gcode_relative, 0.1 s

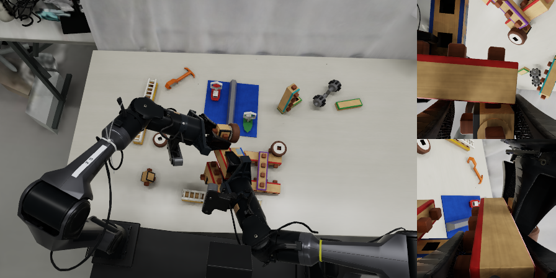R 198 -1 263, 85 33 -42, 48 -12 87, 43. L 262 22 267, 6 -86 -51, 82 33 -46, 52. Camera -38 35 950, 39 3 -92, 11 -99 2

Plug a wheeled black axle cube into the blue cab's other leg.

T1 G91 G1 X-0.6 Y0.3 Z0.3 A0.0 B0.0 C0.0 S0.0
T2 G91 G1 X0.6 Y0.2 Z1.5 A0.0 B0.0 C0.0 S52.0
